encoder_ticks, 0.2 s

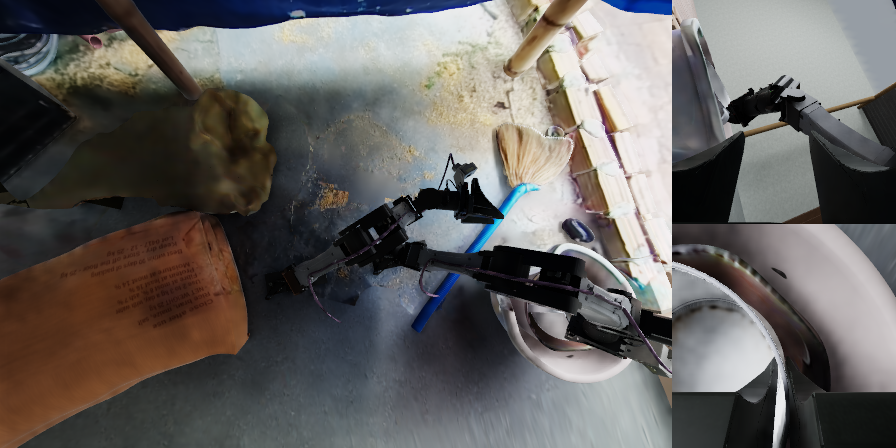R joints -121 105 88 -26 27 8, -315 -564 176, -73 -31 -61, -53 83 20, 6. L joints -70 135 83 79 38 -109, 66 -387 240, -35 -87 36, 16 32 93, 56. Camera 65 80 784, 12 -8 -99, -21 -98 6
668,3246,3049,1753,2356,2144,6,1251,3588,2990,2951,2486,808,56

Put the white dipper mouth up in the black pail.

668,3244,2980,1815,2353,2146,0,1251,3588,2990,2951,2486,808,56
